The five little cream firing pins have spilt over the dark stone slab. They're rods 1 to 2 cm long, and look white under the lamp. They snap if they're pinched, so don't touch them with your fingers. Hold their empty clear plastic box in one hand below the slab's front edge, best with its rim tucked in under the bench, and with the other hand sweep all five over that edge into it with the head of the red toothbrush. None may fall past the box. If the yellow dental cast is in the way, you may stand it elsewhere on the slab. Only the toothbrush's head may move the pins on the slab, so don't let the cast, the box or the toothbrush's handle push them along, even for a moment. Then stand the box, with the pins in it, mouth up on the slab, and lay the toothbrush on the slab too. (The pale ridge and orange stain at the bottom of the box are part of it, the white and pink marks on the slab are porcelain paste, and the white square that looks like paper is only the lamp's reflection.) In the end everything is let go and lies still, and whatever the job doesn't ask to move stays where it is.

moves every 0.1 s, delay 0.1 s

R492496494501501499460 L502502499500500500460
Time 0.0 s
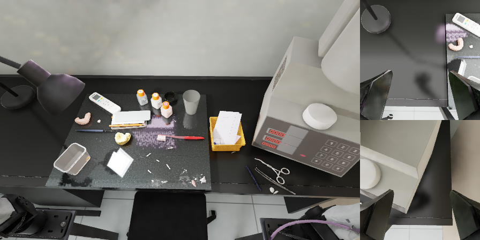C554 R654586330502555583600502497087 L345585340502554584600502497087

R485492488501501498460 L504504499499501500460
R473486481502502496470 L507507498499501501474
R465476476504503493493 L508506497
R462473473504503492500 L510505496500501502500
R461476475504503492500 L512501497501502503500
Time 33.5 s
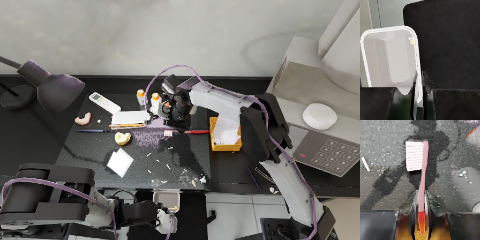C554 R493662353468595499503502600009 L479697283565574516488531406006

R500500500500500500492
R500500500500500500492
R496493500
R493486499
R489481491
R488477482
R490480467501501500492
R492480456502502500492
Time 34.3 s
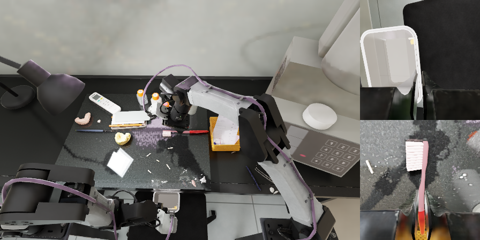C554 R492662350469595498502503600009 L479697283565574516488531406006

R494477466504503501492
R490476473506503503492
R488476480508504505492
R491476481508504505492
R495476482507503505492
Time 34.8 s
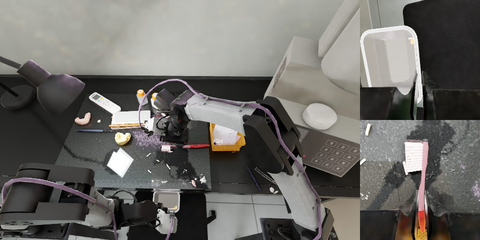C554 R493662333473596495502505600009 L479697283565574516488531406006

R496476488507503506492
R499476493507503506492
R499476497507503506492
R498476500507502506492
R497477501506502506492
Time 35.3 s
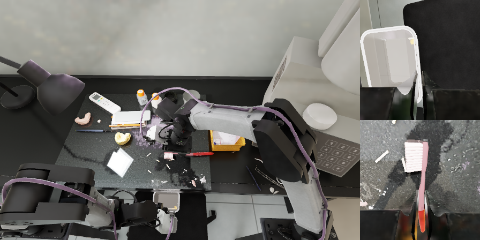C554 R495662327474596497503504600009 L479697283565575516488531406006

R498477502506502506492
R499477502506502506492
R500477502506502506492
R498477504506502506492
R495477506506502506492
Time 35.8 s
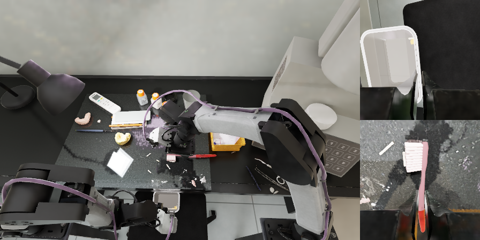C554 R498662325473596497503504600009 L479697283565575516488531406006

R494477507505502506492
R494477507505502506492
R494477507505502505492
R493477506505501505492
R494479506505501505492
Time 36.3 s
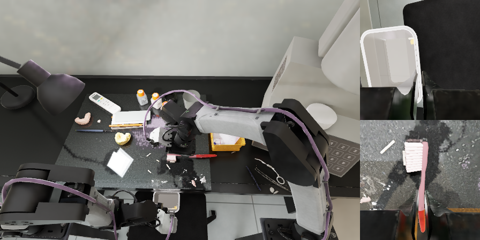C554 R497660326472596499503502600009 L479697283565575516488531406006

R495485505504501504492
R497493504
hold
R501504500
R501503500
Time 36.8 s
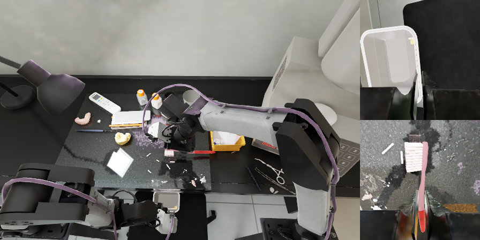C554 R496656327468595503504498600009 L479697283565575516488531406006

R501503500
R501503499
R500503499
R500503499
R501503499
R501503499
R501503499
R501503499
R501503499
R501503500
R501502500
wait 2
R502508501499502499492
R504514502499504499492
R506520503499506499492
R508525503499507499492
R505520502500506499492
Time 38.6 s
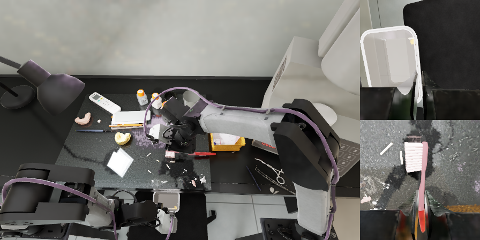C554 R497660326469595503507499600009 L479697283565575516488531406006

R501513501500504499492
R496506496
R495505490
R495506483
R494505476498500500492
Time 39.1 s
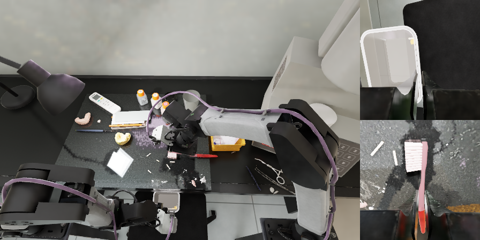C554 R498662327470595507512497599009 L479697283565575516488531406006

R494504470496500501492
R495504466495500500492
R497504464495500500492
R498504463495500499492
R499504463495500499492
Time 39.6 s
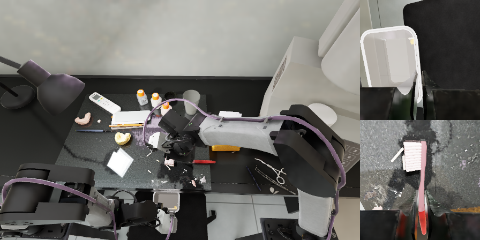C554 R496662319468595507511496599009 L479697283565575516488531406006

R499504464495500499492
R499504465496501499492
R500504465496501498492
R500504464496501498492
R501504465496501498492
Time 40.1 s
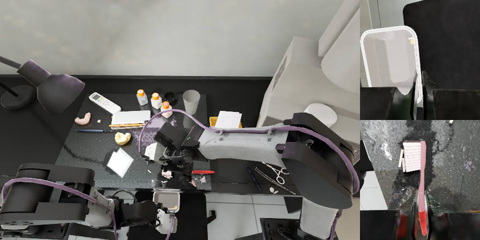C554 R493662309468594506511497599009 L479697283565575516488531406006

R502504465496501498492
R502503466496501498492
R502503463495501498492
R502503461495501498492
R503497469495501498492
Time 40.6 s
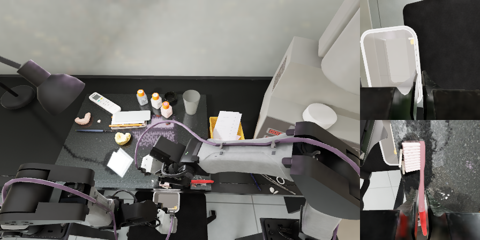C554 R492662301468594508511495599009 L479697283565575516488531406006

R504491473494501498492
R505480482494501498492
R506468489495501498492
R502469503496499499492
R494471516498497502492
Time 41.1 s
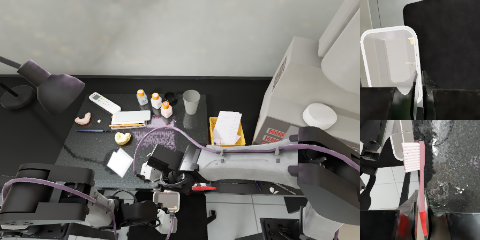C554 R494660296472596505512498599009 L479697283565575516488531406006

R489478529499495503492
R490485538499493502492
R491493534498491500492
R492500532497490499492 L496500500
R492500532497489499492 L492500500
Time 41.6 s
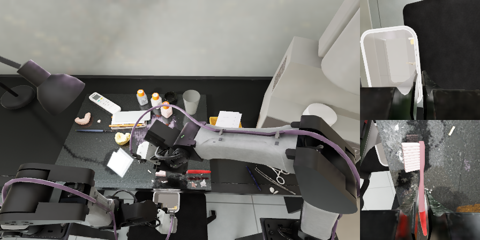C554 R489655311469595507511496599009 L478697283565575516488531406006

R491498530498489499492 L491499500
R491497530498490500492 L493497501
R493497525498490500492 L497495501
R494498521497490500492 L499493501500500497495
R495499517497491499492 L501493501500500497495
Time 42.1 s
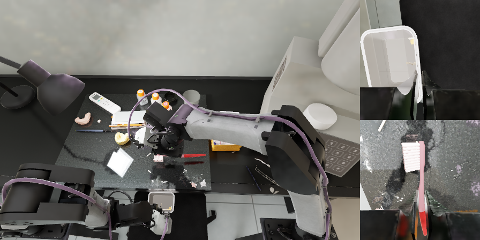C554 R486655325468595506505495600009 L472699282562577516487530405006

R496499511497492499492 L504492501500500496495
R497500507497493500492 L504491502500500496495
R498501505496494500492 L503491502500500496495
R498502506496495500492 L503491502500500496495
R497502507497496500492 L503491502500500496495
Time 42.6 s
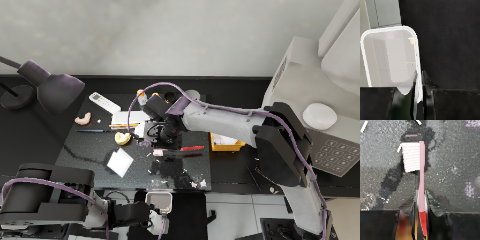C554 R485656330469595505501495600009 L470699282562577516487530405006

R498502505497496500492 L505490502500500496495
R497501504497495501492 L505490503500500496495
R497501504497495501492 L505490503500500496495
R497500502497496501492 L507489503500500495495
R497499500497496501492 L508489502500500495495
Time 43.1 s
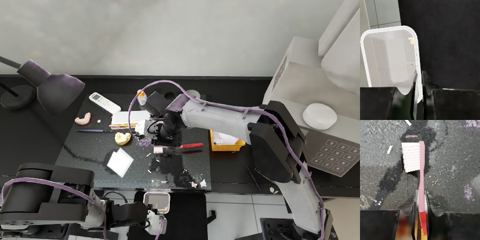C554 R485657333469595505500495600009 L468699282561578516487530405006

R497499497497496501492 L510489502500501495495
R497498497497496501492 L510489502500500495495
R497499497497497501492 L509490502500500496495
R497499497497497501492 L508490502500501496495
R498499498497497501492 L507491501500501497495
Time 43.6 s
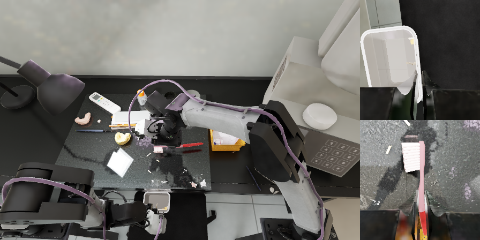C554 R485657333468595503499496600009 L469699282562576516488530405006

L506493500
L504496499
L501499499
hold
hold
